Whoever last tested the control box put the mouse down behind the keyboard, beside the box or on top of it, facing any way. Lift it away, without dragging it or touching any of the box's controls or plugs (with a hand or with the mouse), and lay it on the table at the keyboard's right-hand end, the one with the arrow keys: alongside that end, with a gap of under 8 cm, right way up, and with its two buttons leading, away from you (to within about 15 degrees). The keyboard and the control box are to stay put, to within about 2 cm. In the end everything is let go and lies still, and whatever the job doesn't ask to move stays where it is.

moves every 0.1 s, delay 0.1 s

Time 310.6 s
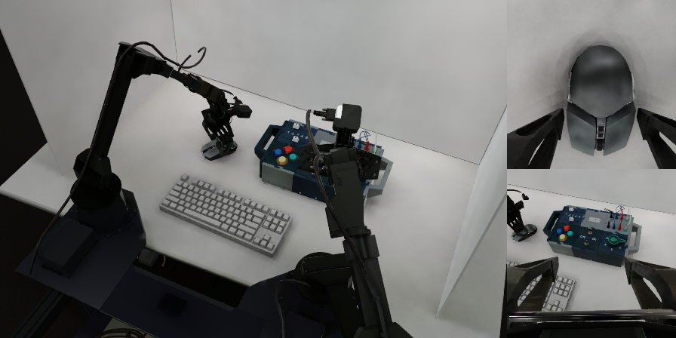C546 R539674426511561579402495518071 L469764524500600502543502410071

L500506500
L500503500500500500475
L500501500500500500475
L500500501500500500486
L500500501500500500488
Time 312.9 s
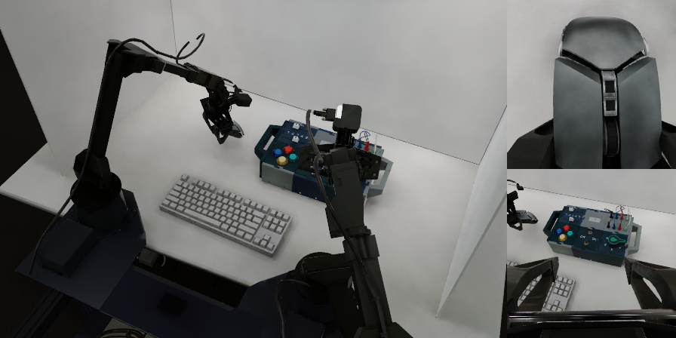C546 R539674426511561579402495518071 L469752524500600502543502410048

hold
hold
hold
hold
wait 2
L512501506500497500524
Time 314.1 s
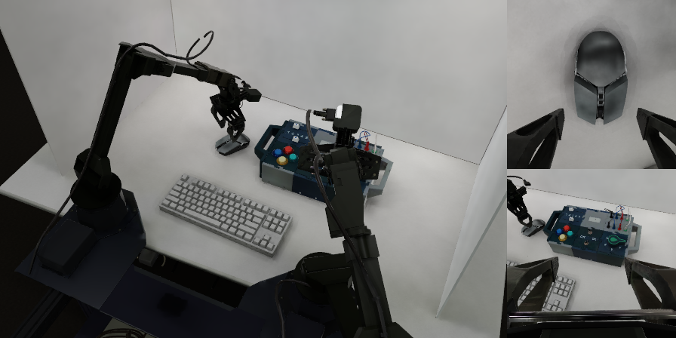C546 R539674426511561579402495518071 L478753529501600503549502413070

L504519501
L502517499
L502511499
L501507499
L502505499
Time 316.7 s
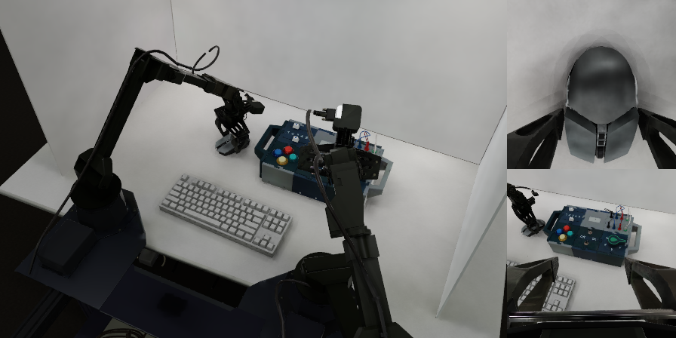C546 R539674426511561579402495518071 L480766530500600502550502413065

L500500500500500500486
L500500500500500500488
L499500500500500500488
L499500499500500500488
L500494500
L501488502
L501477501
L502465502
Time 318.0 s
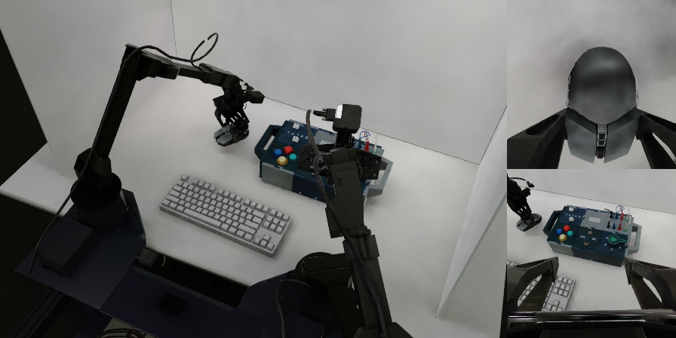C546 R539674426511561579402495518071 L479755529499600501550501413059

L502490502
L502490502
L502492502
L501496501
L500498500
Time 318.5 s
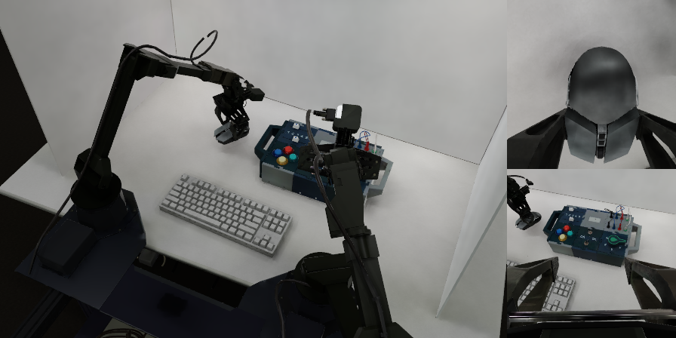C546 R539674426511561579402495518071 L480753530500600502550502413059

hold
hold
hold
hold
R499495503503499500500 L501485499500509500490
R497491507506499500500 L502470497500518500490
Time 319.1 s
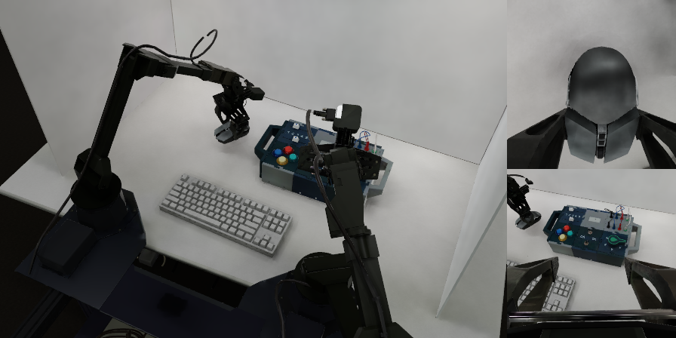C546 R539674427511560579402495517071 L480752530500600502549502413059

R496485511510498501500 L508458488500527500490
R494482513512497501500 L514455478500531500490
R493478513513496501500 L522463465500533500490
R492477513514496501500 L526472457500533500490
R492476512514496500500 L527485451499533501490
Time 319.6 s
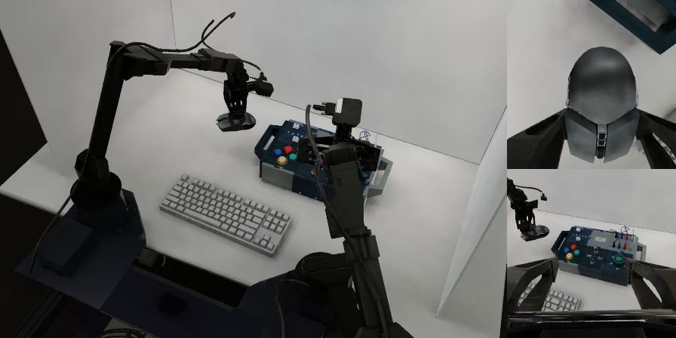C546 R538667431508548587401492514071 L485735522501600503508503400059

R492476511513496501500 L526494448499533501490
R492479509511496500500 L526500448499533501490
R493481507510496500500 L525504448499533501490
R495487505506497500500 L525506448499533501490
R497493502503498501500 L526508448499533501490
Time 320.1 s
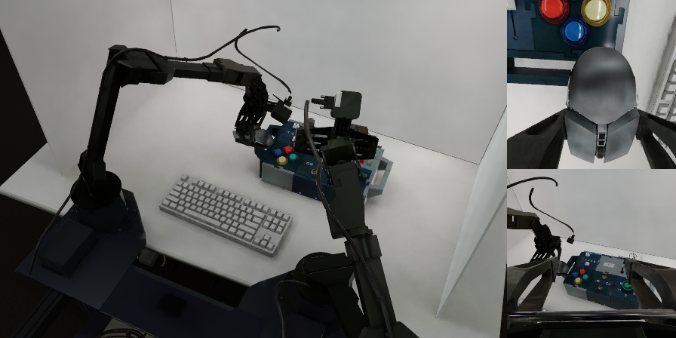C546 R535659435504533594401490508071 L497732499501600502456503410059

R498496501 L526508448499533501490
R499497501 L526509448499533502490
R500497501 L526510448499533502490
R500497501 L527513449499533502490
R500498501 L527514449499533502490
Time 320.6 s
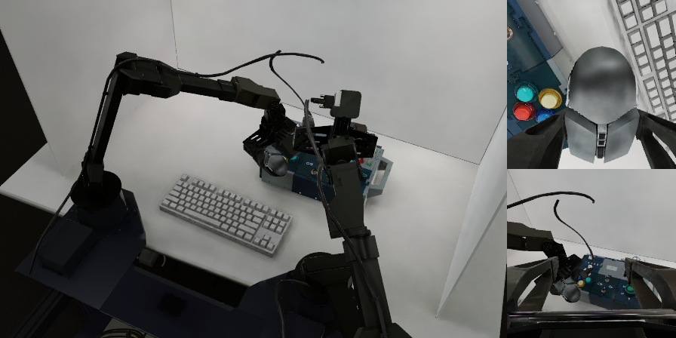C546 R535658435503532595401489507071 L509732477502600502417503444059

R500498501 L527514449498533502490
R500498501 L527515449498533502490
L527516450499532502490
L526520450499532502490
L526523450499533502490
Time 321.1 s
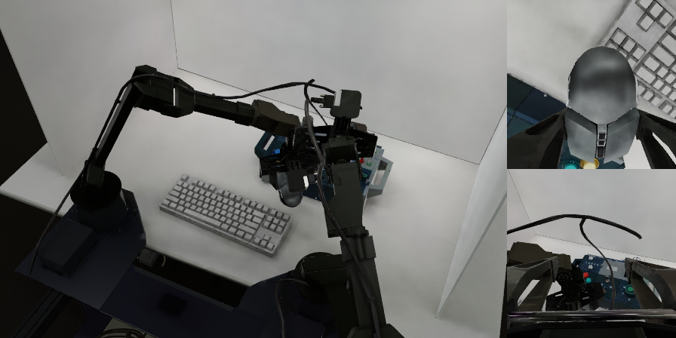C546 R535658436503532595401489506071 L521735454502600501400502494059

L524530453499533502490
L523535455499531502490
L518543463499524502490
L515548470500517502490
L509549482500509502490
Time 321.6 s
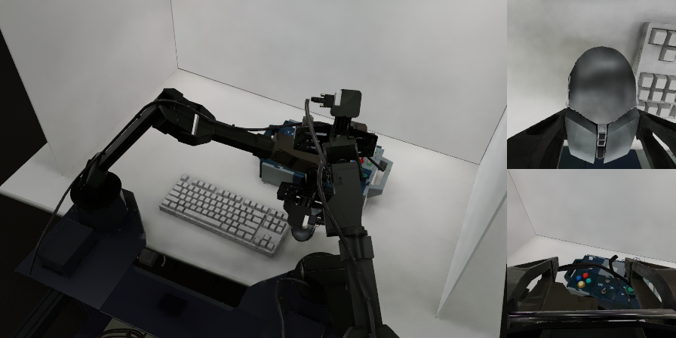C546 R535658436503531595401489506071 L531746435501600500408501539059

L506546489500504501490
L502540495
L500535499
L499528500
L499523500
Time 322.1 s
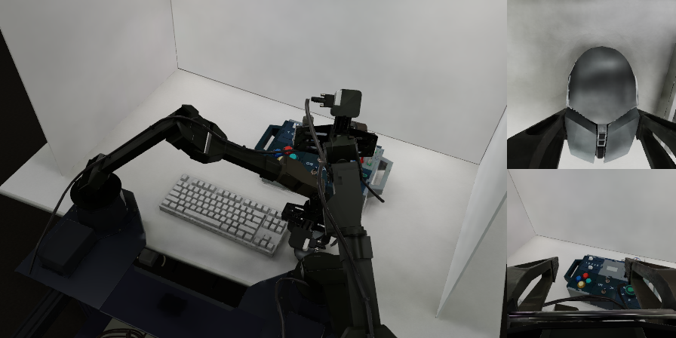C546 R535658436503531595401489506071 L533761431501600500410501544059

L498516500
L498512500
L498509500
L498509500
L498508500
L497509500
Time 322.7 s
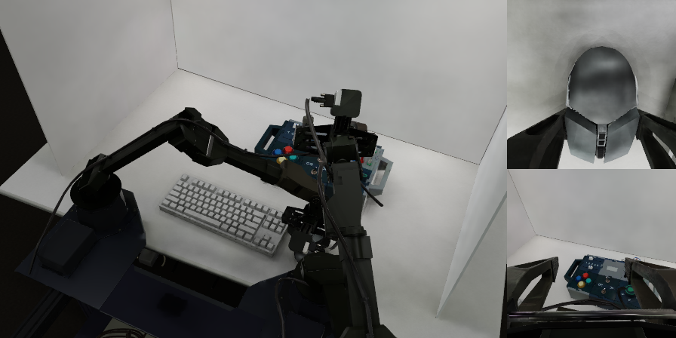C546 R535658436503531595401489506071 L533764431502600500410502544059

L498507500
L499504500
hold
hold
hold
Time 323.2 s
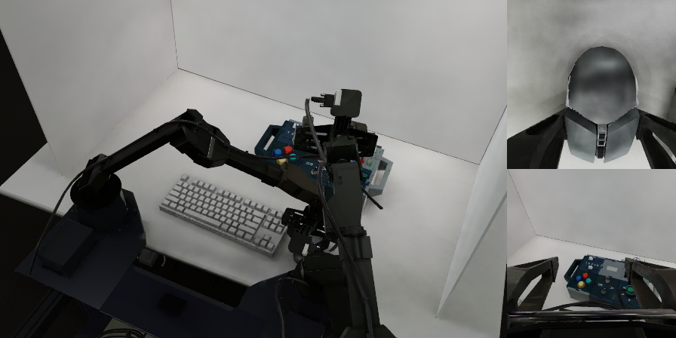C546 R535658436503531595401489506071 L533765431501600500410501544059

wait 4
L499501500500500500514
L499501500500500500513
L499501500500500500510
hold
hold
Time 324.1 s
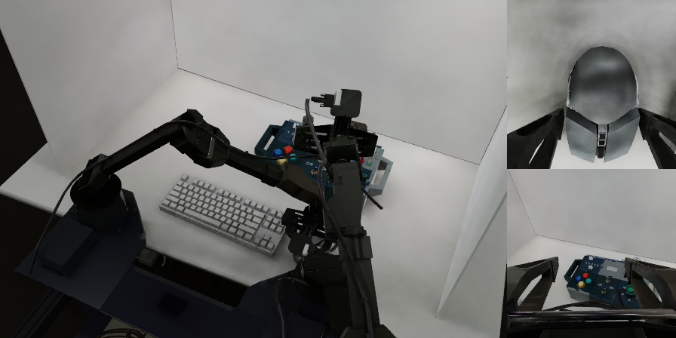C546 R535658436503531595401489506071 L533766431501600499410501544070

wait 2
L500494500
L502488500
L504478500
L506470500
L508459500
L508452500499500497500
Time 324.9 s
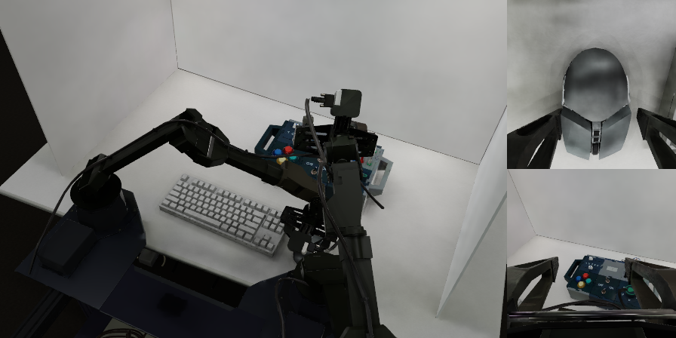C546 R535658436503531595401489506071 L532763431497600500410498544071

L506453500499500497500
L504456500500500497500
L505468501500500497500
L505479501500500497500
L505486501500500497500
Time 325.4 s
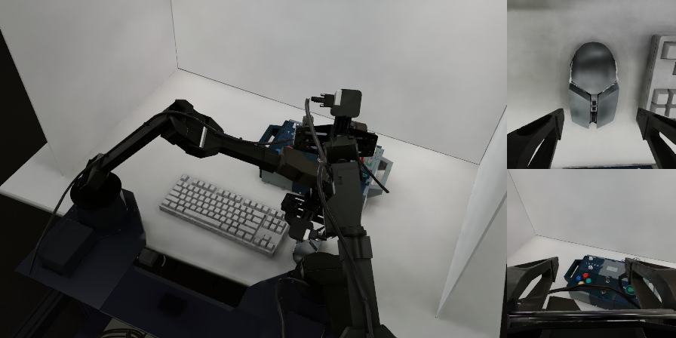C546 R535658436503531595401489506071 L532751431497600499410498544071

L506486501500500497500
L506486501500500497500
L506487501500500497500
L505489501
L504493501
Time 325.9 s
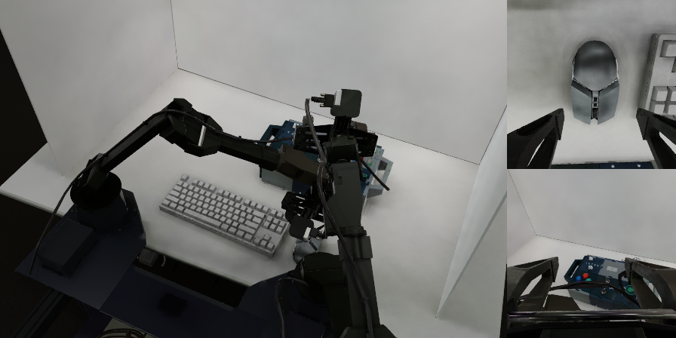C546 R535658436503531595401489506071 L532749431499600499410499544071

L502496501
hold
hold
hold
hold
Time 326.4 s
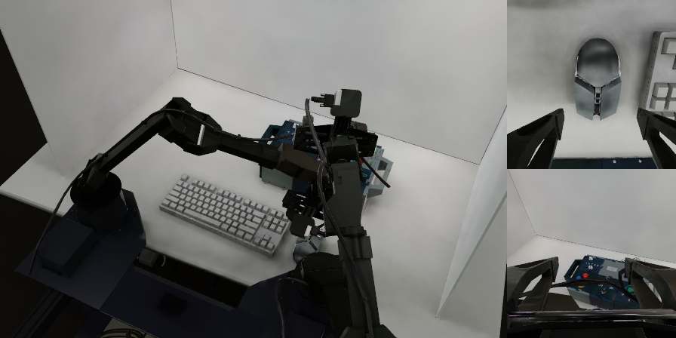C546 R535658436503531595401489506071 L533747431500600499410500545071

hold
hold
hold
hold
hold
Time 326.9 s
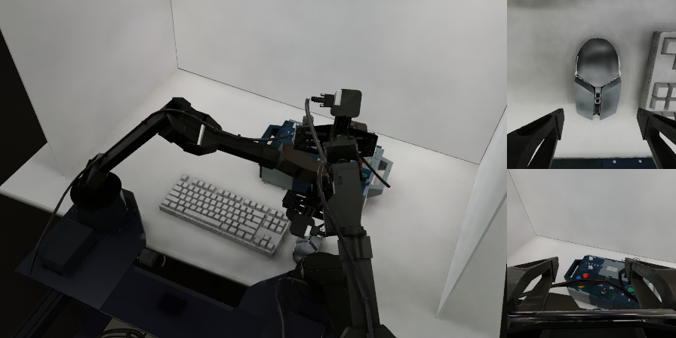C546 R535658436503531595401489506071 L533747431500600499410500545071

hold
hold
hold
hold
hold
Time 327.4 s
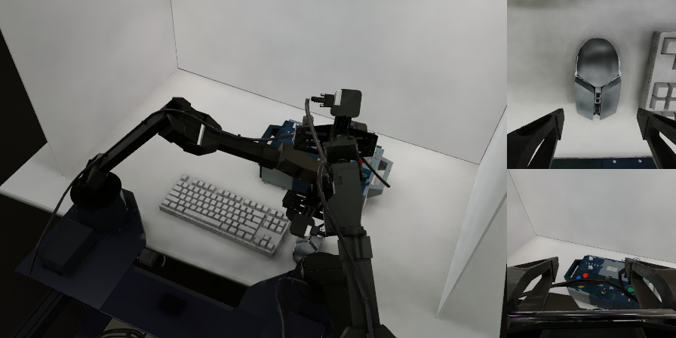C546 R535658436503531595401489506071 L533747431500600499410500545071

done
